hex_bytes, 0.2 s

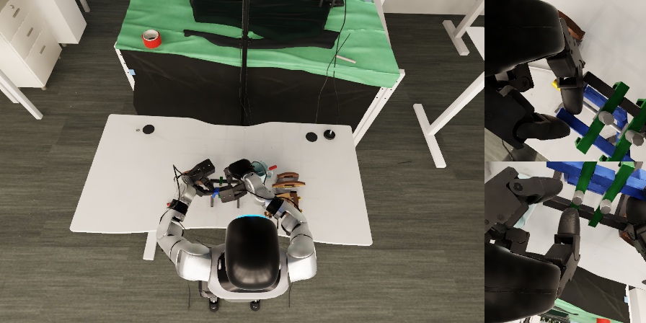R -10 991 468, -12 99 -4, -67 -5 74, 20, tips 4 69 130, 2 97 125, -44 44 62. L -97 1017 442, 64 67 -39, 1 -51 -86, 12, tips 18 -72 128, 17 -87 130, -33 -36 59. Camera 1129, 2 87 50, 100 -2 0

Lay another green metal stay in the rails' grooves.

7FC7F87EC8018087F6BCD800800800800800800800800800800800800800800800FFF800800800800800800800800800
